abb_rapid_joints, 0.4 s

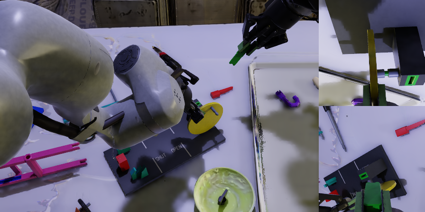R joints 6 26 0 -94 39 118 -15, 671 -104 247, 2 56 -83, 5 -83 -56, 20. L joints 5 20 -34 -133 -41 174 -108, 544 22 121, 28 -40 -87, 82 57 0, 8. Camera -8 13 846, 62 13 -78, 9 -99 -9
T_ROB_R: MoveAbsJ [6.5,25.6,0.1,-94.2,39.0,118.4,-15.2], vmax, fine, tool0;
T_ROB_R: g_MoveTo 20.3;
T_ROB_L: MoveAbsJ [4.7,19.6,-33.8,-132.8,-41.5,174.2,-108.4], vmax, fine, tool0;
T_ROB_L: g_MoveTo 8.4;

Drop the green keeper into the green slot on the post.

T_ROB_R: g_MoveTo 0.0;
T_ROB_L: MoveAbsJ [3.8,22.0,-30.1,-129.0,-38.2,172.1,-108.8], vmax, fine, tool0;
T_ROB_L: g_MoveTo 0.0;
